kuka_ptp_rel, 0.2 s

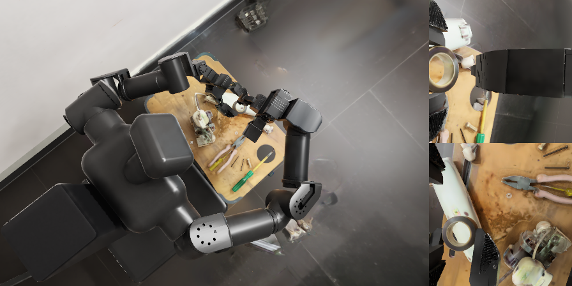R joints -65 -26 64 -80 20 -61 85, 414 -20 198, -7 24 -97, -29 92 25, 72. L joints -6 26 -21 -122 -7 45 -59, 401 20 148, 24 -77 -59, -95 -30 0, 56. Camera 126 -145 1460, 8 9 -99, 77 -64 0

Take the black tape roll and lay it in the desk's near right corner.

R: PTP_REL {A1 -0.53, A2 0.20, A3 1.19, A4 -0.20, A5 0.38, A6 0.90, A7 -1.22}
R: GRIP(71.9)
L: PTP_REL {A1 -0.08, A2 -0.15, A3 -0.18, A4 -0.03, A5 -0.09, A6 0.24, A7 0.10}
L: GRIP(39.7)
